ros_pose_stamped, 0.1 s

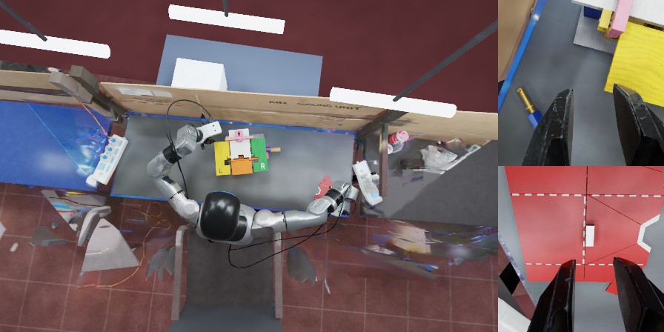R 165 -439 64, -1 1 -100, 22 98 1, 24. L 318 123 161, 21 -37 -90, -88 -48 -1, 25. Camera 55 -72 1270, 15 2 -99, 15 -99 0
right_pose: {position: {x: 0.1651, y: -0.4393, z: 0.0640}, orientation: {x: -0.111, y: -0.994, z: -0.005, w: 0.006}}
right_gripper: {position: 0.0239}
left_pose: {position: {x: 0.3178, y: 0.1225, z: 0.1611}, orientation: {x: 0.839, y: -0.498, z: 0.190, w: 0.107}}
left_gripper: {position: 0.0247}

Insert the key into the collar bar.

right_pose: {position: {x: 0.1652, y: -0.4392, z: 0.0640}, orientation: {x: -0.111, y: -0.994, z: -0.005, w: 0.006}}
right_gripper: {position: 0.0246}
left_pose: {position: {x: 0.3210, y: 0.1573, z: 0.1472}, orientation: {x: 0.863, y: -0.439, z: 0.232, w: 0.094}}
left_gripper: {position: 0.0262}
